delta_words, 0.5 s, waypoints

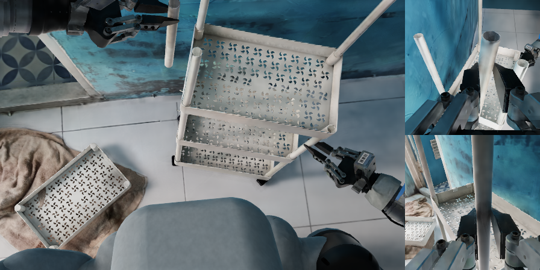R 247 941 183, -77 22 60, 63 10 77, 16. L -45 534 287, 84 50 20, 23 1 -97, 15. Camera 1395, 0 98 21, 100 0 0

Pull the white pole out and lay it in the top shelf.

R right 0 tipaway 0 close 16 L left 63 down 22 near 20 tipnear 1 ccw 6 tipleft 1 close 15
